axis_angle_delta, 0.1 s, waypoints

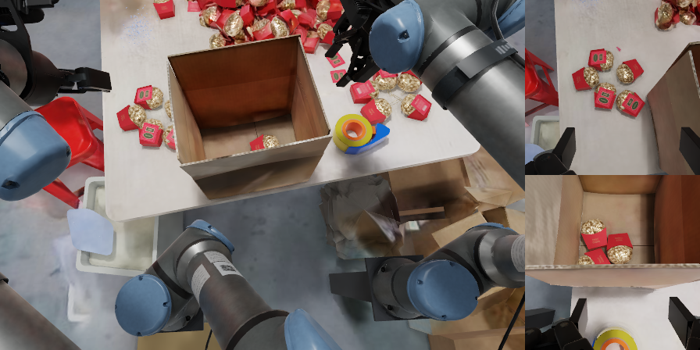R 449 -113 355, -8 42 -91, 98 19 0, 71. L 372 363 435, 49 0 -87, 2 -100 2, 87. Camera 39 54 879, 33 0 -94, -5 -100 -1

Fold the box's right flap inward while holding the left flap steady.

right position: 0.0 0.0 0.0; rotation: -0.69 0.72 -0.10 0.4; gripper: 7.1
left position: 1.5 -5.7 -3.8; rotation: -0.37 0.91 0.18 16.3
